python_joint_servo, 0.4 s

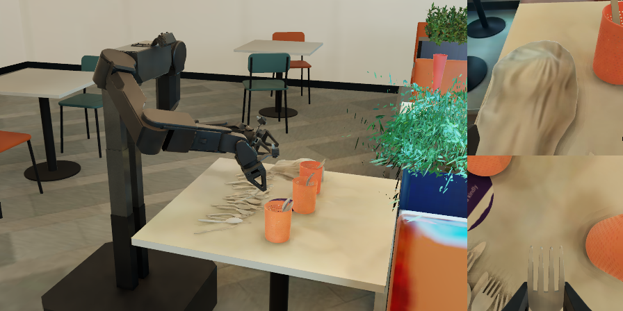R joints -64 40 88 -89 -72 -24 49, 530 -178 133, 43 15 -89, 48 -87 8, 23. L joints -4 -6 2 104 4 1 -32, 440 251 117, 92 5 -38, 4 -100 -2, 99. Camera 1003 -1722 833, -33 88 -34, 94 35 0
right.servo_j([-1.122, 0.693, 1.543, -1.559, -1.250, -0.421, 0.856])
right.gripper.move(0.023)
left.servo_j([-0.077, -0.097, 0.039, 1.822, 0.074, 0.017, -0.564])
left.gripper.move(0.099)

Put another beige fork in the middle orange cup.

right.servo_j([-1.073, 0.587, 1.410, -1.638, -1.123, -0.674, 0.718])
right.gripper.move(0.017)
